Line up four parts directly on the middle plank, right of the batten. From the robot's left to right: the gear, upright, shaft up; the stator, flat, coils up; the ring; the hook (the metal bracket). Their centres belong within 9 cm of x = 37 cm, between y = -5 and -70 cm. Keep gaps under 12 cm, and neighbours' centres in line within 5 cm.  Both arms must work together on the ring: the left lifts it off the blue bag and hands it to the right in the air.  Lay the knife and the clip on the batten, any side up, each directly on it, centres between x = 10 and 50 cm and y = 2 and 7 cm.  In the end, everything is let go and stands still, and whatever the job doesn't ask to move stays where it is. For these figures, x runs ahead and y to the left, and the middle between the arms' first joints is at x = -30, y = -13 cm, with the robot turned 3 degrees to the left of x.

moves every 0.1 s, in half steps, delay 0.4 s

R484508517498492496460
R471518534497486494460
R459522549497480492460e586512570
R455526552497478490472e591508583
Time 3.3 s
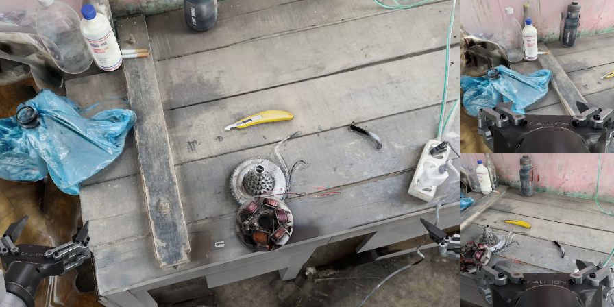C565 R588700317461557572586495550102e609671175 L430701312507555583600500492101e421656159

R455526550497478490484
R457526550497480492493
R457526552497480492500
R455528552497478490500
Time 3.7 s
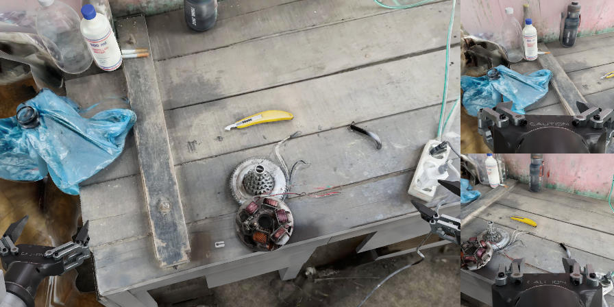C565 R582704324457560567580492559057e619674185 L430701312507555583600500492101e421656159

R473518532497486494500e542494568
R473518532497486494500e540488572
R464524543497482492500
R457526554497480490500
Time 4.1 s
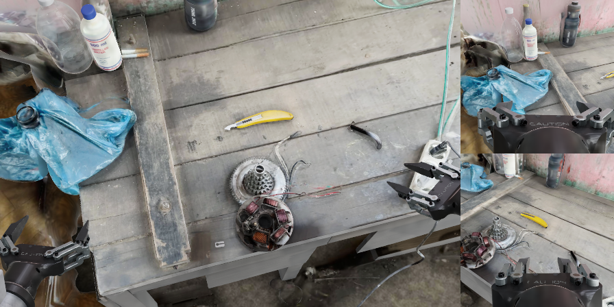C565 R573709334451565558570488571047e632676204 L430701312507555583600500492101e421656159

R475518534497488494500
R475516534497486494500
R464524543497482492500e517484596
R459526557497478490500e510482613
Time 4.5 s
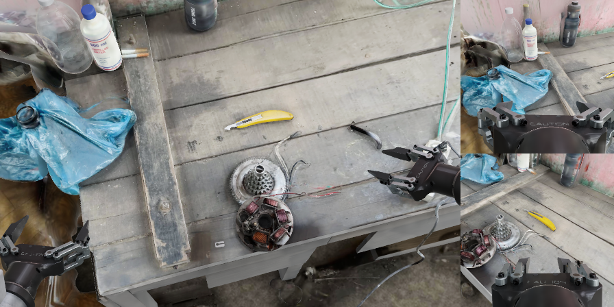C565 R566713342448569551560487579047e639675221 L430701312507555583600500492101e421656159

R475518534497486492500
R477516536499488492500
R464524543497482492500
R457526554497480490500
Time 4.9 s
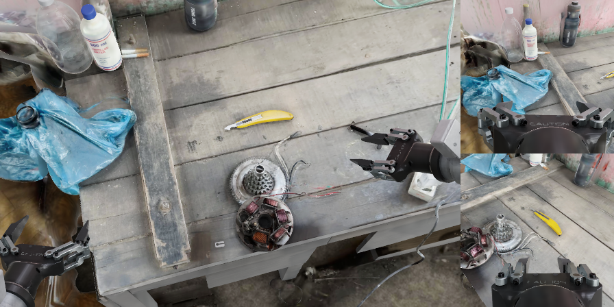C565 R559717350447573543549486586047e642674238 L430701312507555583600500492101e421656159

R476514538499488494500
R473514534497486494500
R466524543495482491500
R455524556497480492500
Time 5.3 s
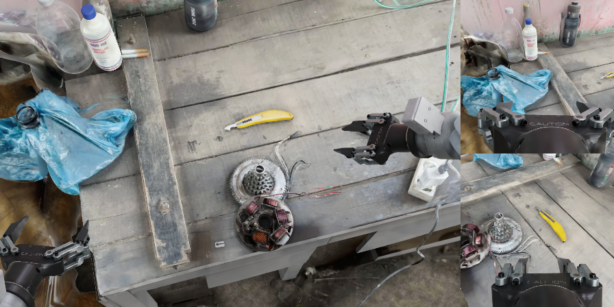C565 R552722357447577535537485591047e640673254 L430701312507555583600500492101e421656159

R477516536499488494500
R477516536497488494500
R466524543497484492500
R455526554497482492500
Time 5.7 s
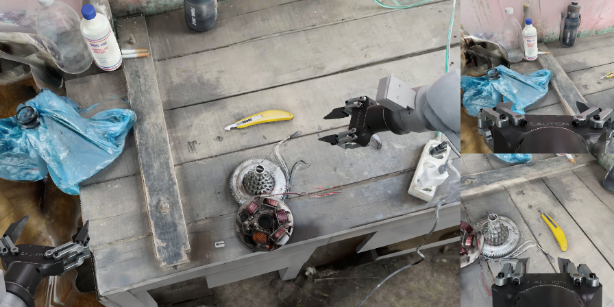C565 R545725365447581527525485596047e633672269 L430701312507555583600500492101e421656159

R477518534497490494500
R479520534497490494500
R470526537497486492500
R462526539497486492500
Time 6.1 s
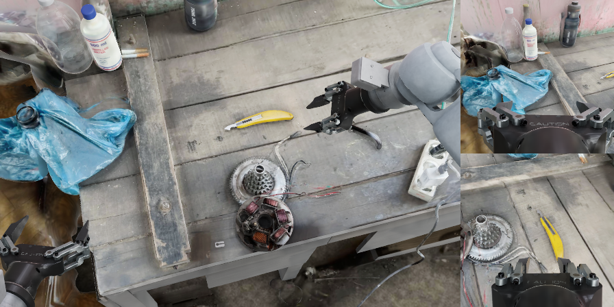C565 R538730373449584519513485598047e624671282 L430701312507555583600500492101e421656159

R477522534497490494500
R484522523497490494500
R489522515497488494500
R489520511499490494500
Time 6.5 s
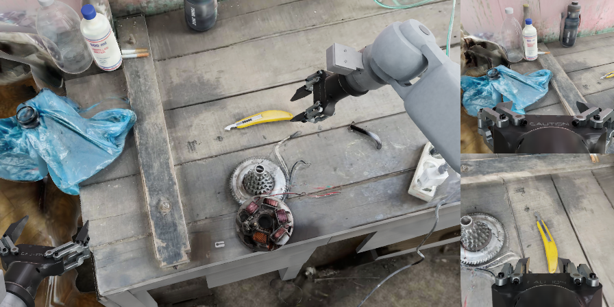C565 R532734380451586513503487599047e614669293 L430701312507555583600500492101e421656159

R493516509498494496500
R493512505498494496500
R495510506498494496500e488480519
R495508506e490480517
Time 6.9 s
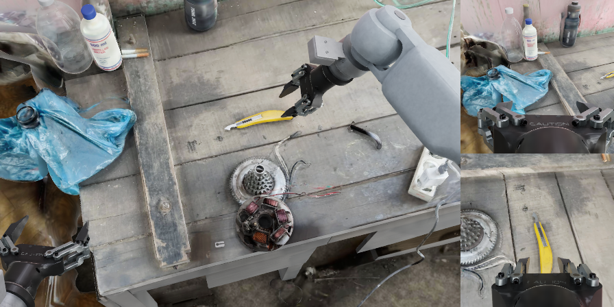C565 R528738384454588508494488599047e605666300 L430701312507555583600500492101e421656159

R499508508500496496500
R495510506498494498500
R494508503
R502504502
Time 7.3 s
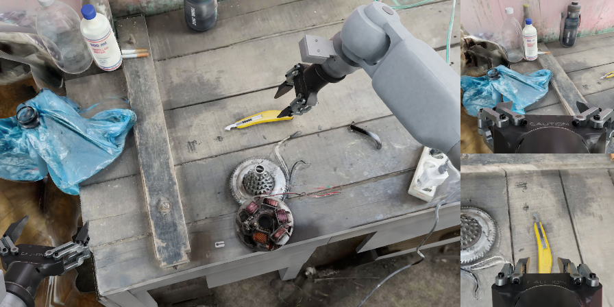C565 R526740385456589505490490599047e600663303 L430701312507555583600500492101e421656159

R504502500
hold
hold
R492514501
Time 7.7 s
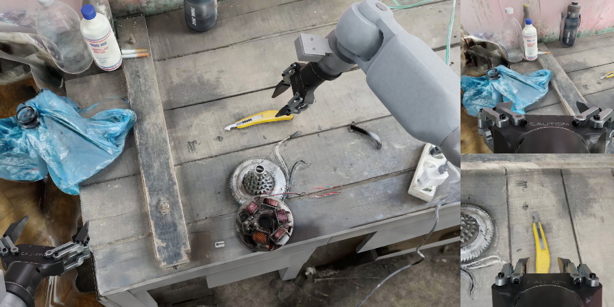C565 R525742386456590503487490599047e598662305 L430701312507555583600500492101e421656159

R482528500
R474540500
R476544500
R484538501
R490530501
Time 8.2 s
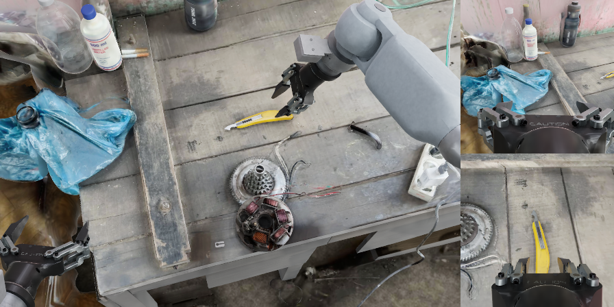C565 R525743387456590503487490599047e597662305 L430701312507555583600500492101e421656159

R498516502500500498460
R500506502500500498460
R500498502500500500464
R500500500500500500475
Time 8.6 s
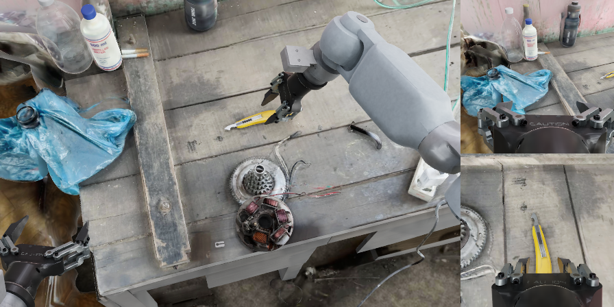C565 R519751386456590503487491599047e590663306 L430701312507555583600500492101e421656159

R500500500500500500475
R500500500500500500475
R498480500
R496458500
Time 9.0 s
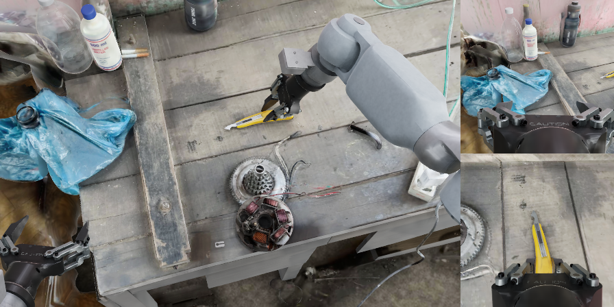C565 R519752387457590503487491599026e589663306 L430701312507555583600500492101e421656159

R476434498
R458420496
R464444499
R486476503
hold
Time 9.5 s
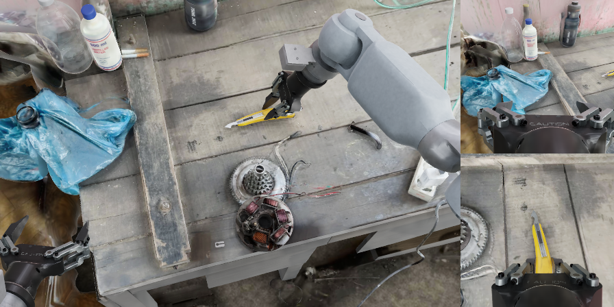C565 R519748386458591502487492599026e590662306 L430701312507555583600500492101e421656159

hold
hold
R477496488501512510490
R456492478500524520490
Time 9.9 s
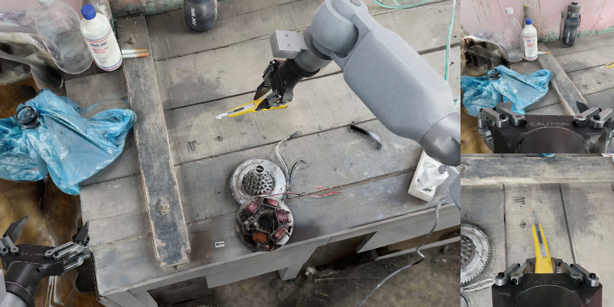C565 R514739386457590503486490599026e591661307 L430701312507555583600500492101e421656159

R447494467500526524490
R446490471500524526490
R446490471498524526490
R448490471498526526490
R444490471496526526490
R445492469494526526490
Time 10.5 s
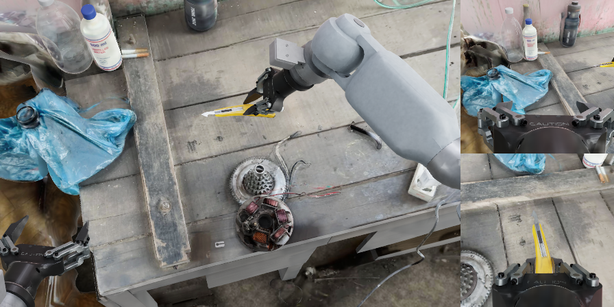C565 R506738382447584510504490599026e596669300 L430701312507555583600500492101e421656159

R446492471492526523490
R446492471490526521490
R444490471488528519490
R443492469486530517490
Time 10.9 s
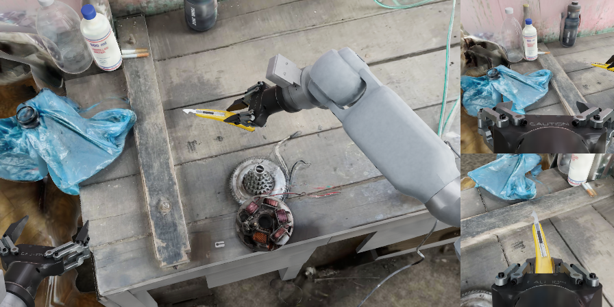C565 R496736378436574520525496597026e596680289 L430701312507555583600500492101e421656159

R441494469483530511490
R443494469482530504490e580424588
R458506472479534492490e565410606
R453520460473538488490e520426588
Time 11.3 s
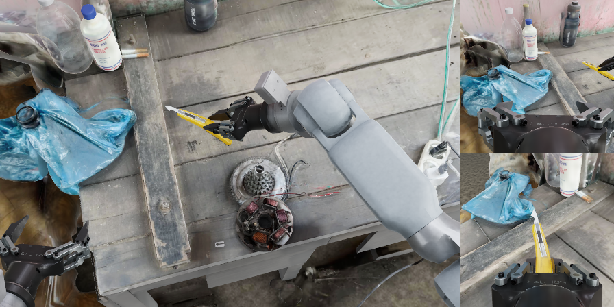C565 R486735372431566528544508589026e592688280 L430701312507555583600500492101e421656159

R454526454472538481490e481444575
R456520458474534478490e449462556
R453512466480530478490
R454508476486526483490
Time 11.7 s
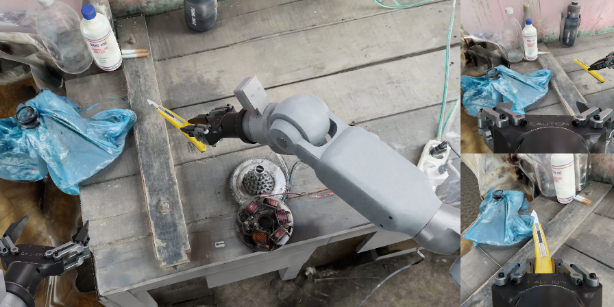C565 R475732369432565534559520578026e595683286 L430701312507555583600500492101e421656159

R467520483486526483490e417498509
R475522490488526483490e421490511
R486512499495516489490
R494516499495514491490
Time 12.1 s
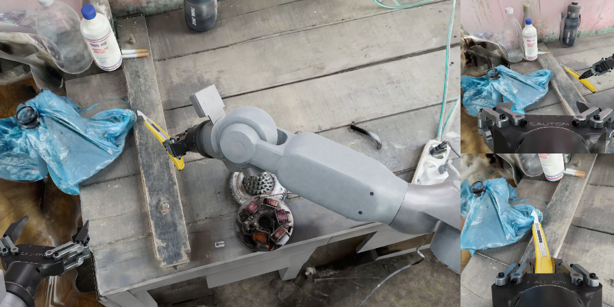C565 R466736362451579536579522557026e586677295 L430701312507555583600500492101e421656159

R502524504495516489490e468480515
R492520497495514491490e470474521
R501516506499510490490
R502512504499508494490
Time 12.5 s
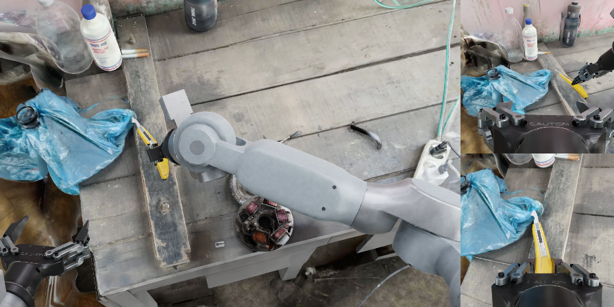C565 R462740359464586536588518543026e573676296 L430701312507555583600500492101e421656159

R500510500e496478520
R502510502e506470527
R505508509
R504512504
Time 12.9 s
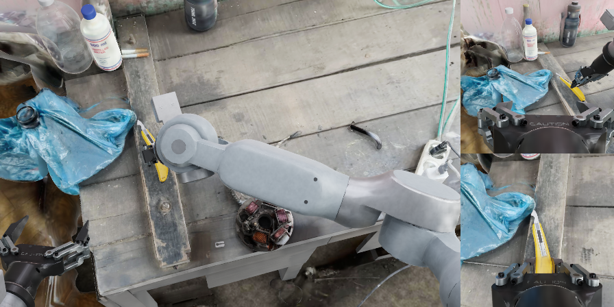C565 R461743359472589536592515535026e567673298 L430701312507555583600500492101e421656159

R502510502e502478518
R500504502500500500517e502478518
R503498508502498498517
R502500502500500500515
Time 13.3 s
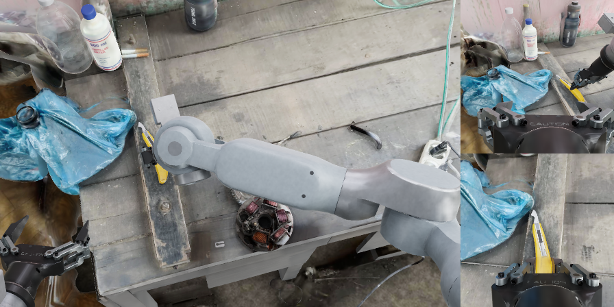C565 R461745359473589536593514533026e567669301 L430701312507555583600500492101e421656159

R502502502500500500505
hold
hold
hold
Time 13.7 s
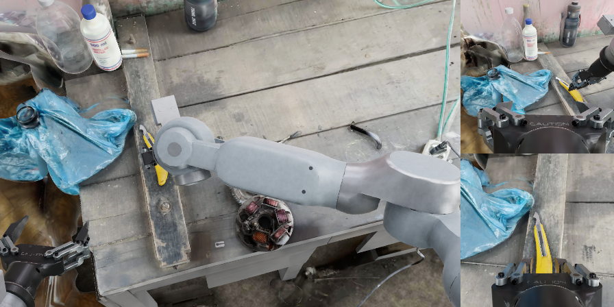C565 R461746359473590536593514534038e567667303 L430701312507555583600500492101e421656159

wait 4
R509476491500502498500 L486510521500498500466
R516452481500504496500 L474518542500496500466
R523446470500504498540 L463526553500494500475e447488557
R534456461500504498540e543484516 L463528555498492500492e442478563
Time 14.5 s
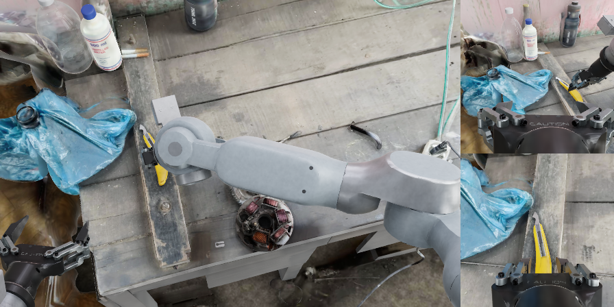C565 R461747359473590536593515534041e568667303 L430701312507555583600500492101e421656160

R546466458498504498540e551480517 L459532555498492502500
R526476474500500498531 L475520536
R531484473500502498519 L473524534498496500500e472492542
R548492460498504496510 L467524549498494500500e469494555
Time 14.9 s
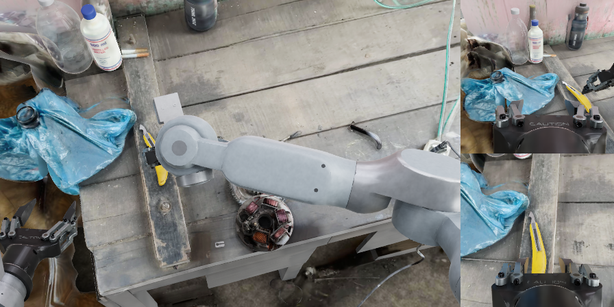C565 R466739355477590536595512530060e572666304 L425704321504555584600500495068e415656168

R558494453498504498500e554492503 L457528556498492502500
R535494465e537484507 L473524536
R539492469500502496500 L471524535500494500500
R550490462 L467526549500494500500e492516549
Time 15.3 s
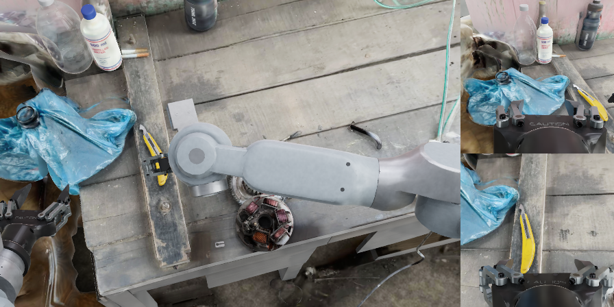C565 R473735351479591537595510528098e578664306 L421707329502555584600499498067e409656176

R558494453498504496500 L461530557498494500500e491516559
R541498464 L469522537
R535496463498502500500e534478507 L470524537500494500500
R552494461498504498500e543470508 L467528549500492500500
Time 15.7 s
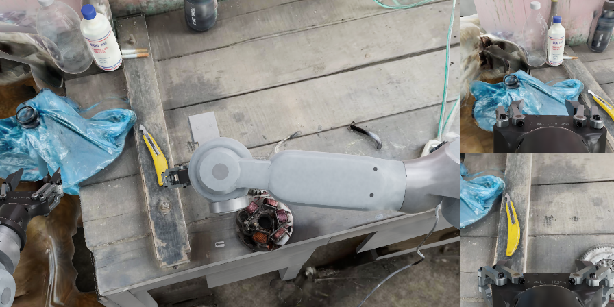C565 R483734344482591537596508525100e587663306 L414711338498555584600500502067e407660186

R560490457498502496500 L463530557498492500500e503520558
R537492467 L473522536e494502542
R539494465498502498500 L471524535500496500500
R552496459498504496500e538472503 L468530547500494500500
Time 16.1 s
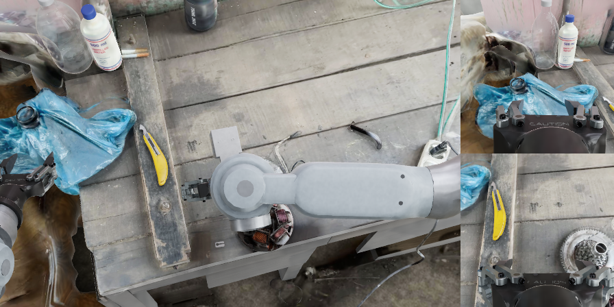C565 R495734336486592536597507521100e596662306 L407716349495555583600500506067e407664196

R558498455498504496500e542464506 L465530555500494500500
R539494471 L474524538e502504544
R530502477500502498500 L477524530498494500500e501500536
R530510483500504498500e513478507 L481524528498494500500
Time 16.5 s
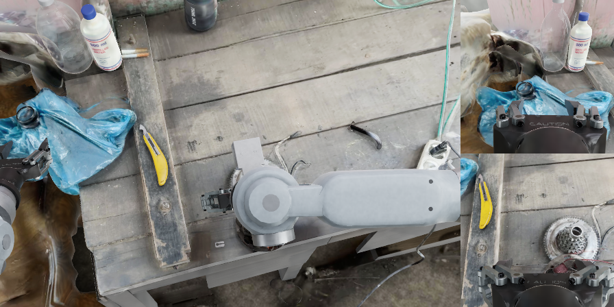C565 R505732330489593536598505519100e604659305 L402720359492555583600501510067e408667206

R528516482498504496500e509472511 L488520527
R521510490 L488518521500496500500
R515506491 L488514519
R513506491498502498500 L495512516
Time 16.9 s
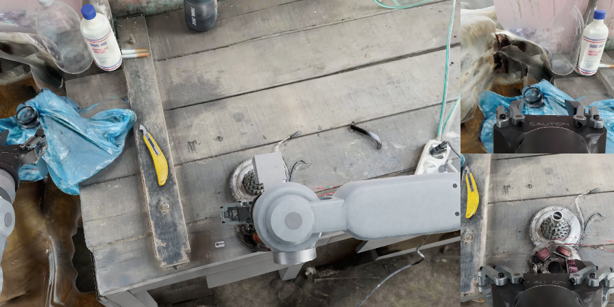C565 R512732325491593536598503517100e610655305 L397724366489555583599501512067e409669214

R511506491e497472516 L493510511
R509506491e494464520 L495508510500498500500e497492514
R508500499 L495508510e495492514
R509502493 L493506507
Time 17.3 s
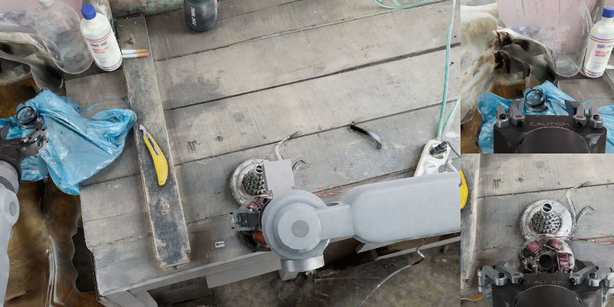C565 R517735323494593536599501515100e611651306 L395727371487555582599500515067e411671220

R509504493500502500500 L491506507
R505504494e491474515 L497506508498498500500
R503504494e489474515 L500502504
hold
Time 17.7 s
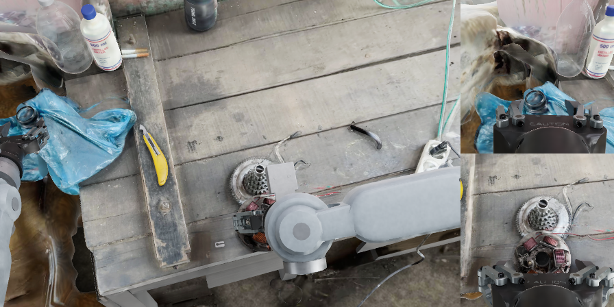C565 R519736322495593536599500514100e611646309 L394729373487555582599500516067e411671223

hold
R498498496
hold
hold
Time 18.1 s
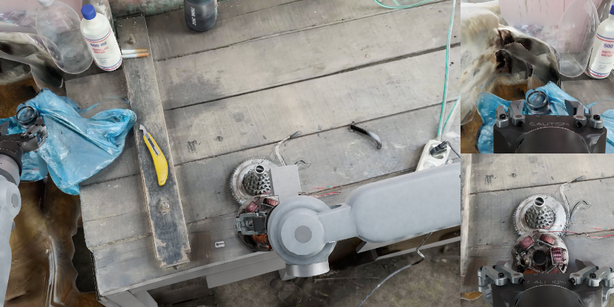C565 R520737322495593536599500513100e611643310 L393730374486556582599500517067e412671224

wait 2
R492516499 L492512517
R486534499500496498500 L483526533
R491550507 L480538538
R499556516 L479544536
R502550520e488504503 L485538531
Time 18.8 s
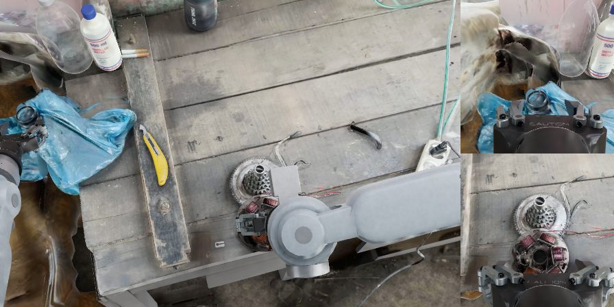C565 R519737321495593536599501513100e610644310 L393730375486556582599500517067e412671225

R503542516e488500505 L488534525
R503520512500502500460 L491522511500500500460
R503506506500502500460 L496510502500500500460
R502502502500500500460 L494504497500500500460
